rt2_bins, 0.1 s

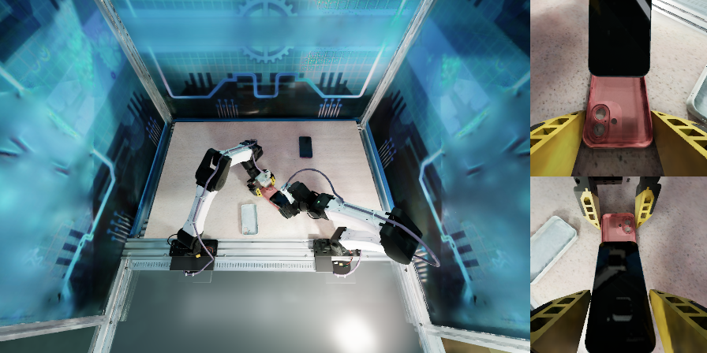R 183 -103 72, 39 38 -84, 70 -71 1, 71. L 282 -3 13, -51 -52 -68, -72 69 1, 74. Camera -191 -5 972, 50 1 -87, 0 -100 -1

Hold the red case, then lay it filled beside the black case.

0 128 128 128 128 128 128 175 128 128 129 127 128 128 167
